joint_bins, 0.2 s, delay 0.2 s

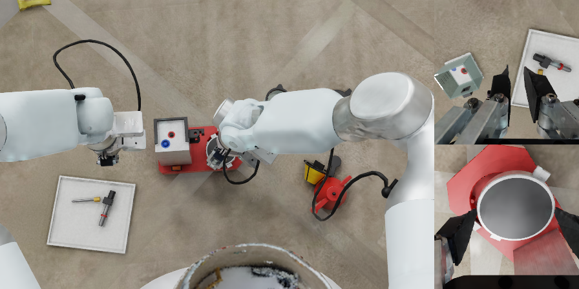R joints 13 79 -102 69 -76 29 -12, 443 -27 59, 9 13 -99, -77 64 1, 76. L joints -39 -66 125 -87 -61 21 21, 431 213 165, 0 0 -100, -100 6 0, 14. Camera 102 24 1435, 25 -3 -97, -11 -99 0

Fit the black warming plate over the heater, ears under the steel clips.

126 131 125 121 122 127 137 91 128 128 128 128 128 128 128 37
